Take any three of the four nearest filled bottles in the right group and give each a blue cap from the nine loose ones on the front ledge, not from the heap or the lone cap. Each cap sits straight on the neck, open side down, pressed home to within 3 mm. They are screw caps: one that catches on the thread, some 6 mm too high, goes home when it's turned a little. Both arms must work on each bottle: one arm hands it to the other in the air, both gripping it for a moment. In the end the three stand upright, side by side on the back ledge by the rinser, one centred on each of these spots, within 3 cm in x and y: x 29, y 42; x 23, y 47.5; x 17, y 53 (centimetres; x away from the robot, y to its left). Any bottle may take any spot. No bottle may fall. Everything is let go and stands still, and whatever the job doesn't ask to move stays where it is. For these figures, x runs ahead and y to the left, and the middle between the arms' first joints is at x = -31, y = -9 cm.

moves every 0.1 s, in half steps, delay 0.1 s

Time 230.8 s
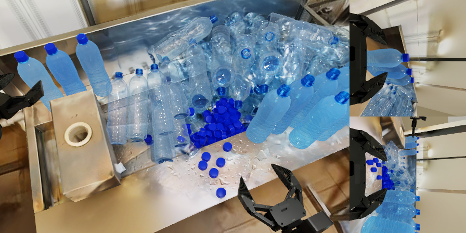C560 R551660309463511592593500537095e601611181 L384648379529519594595501470095e377632233

L479446437
L485466462
L491490486
L499502496
hold
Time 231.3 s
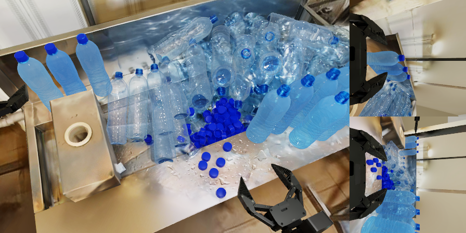C560 R551660309463511592593500537095e601611181 L381640370529519594595502470095e374629224

hold
hold
hold
hold
hold
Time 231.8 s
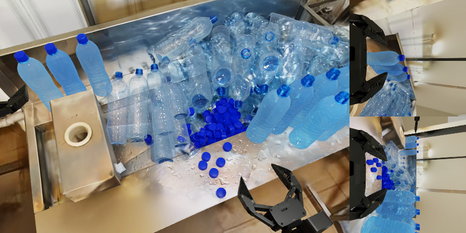C560 R551660309463511592593500537095e601611181 L381640370529519594595501470095e375630223

hold
hold
hold
hold
hold
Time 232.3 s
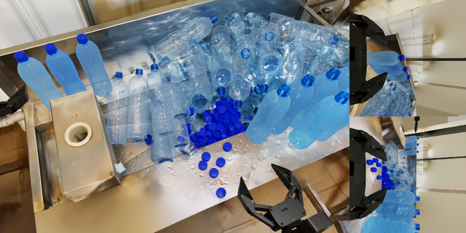C560 R551660309463511592593500537095e601611181 L380640370529519594595501470095e375630223

done
